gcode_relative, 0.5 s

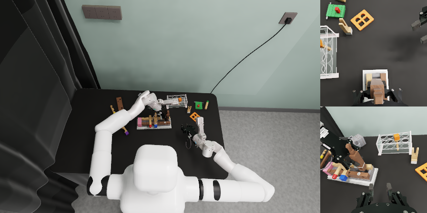R 445 -193 151, 79 44 -43, 37 -90 -25, 29. L 533 -72 126, 5 -51 -86, -100 -9 0, 23. Camera -137 -11 1309, 53 0 -85, 3 -100 3

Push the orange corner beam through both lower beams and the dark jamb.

T1 G91 G1 X3.8 Y-16.9 Z-4.1 A-6.8 B-4.0 C4.6 S29.7
T2 G91 G1 X-0.3 Y0.1 Z0.0 A0.0 B0.2 C0.0 S0.0
